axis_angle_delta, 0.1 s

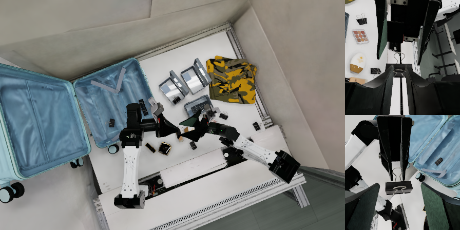R 256 -19 286, 51 82 26, 66 -18 -73, 73. L 272 22 295, -25 -95 -17, -67 5 74, 20. Camera 278 28 1061, 7 -3 -100, -36 -93 0

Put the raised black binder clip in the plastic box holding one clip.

right position: 0.0 0.0 0.0; gripper: 7.0
left position: 0.0 0.0 0.0; gripper: 0.5
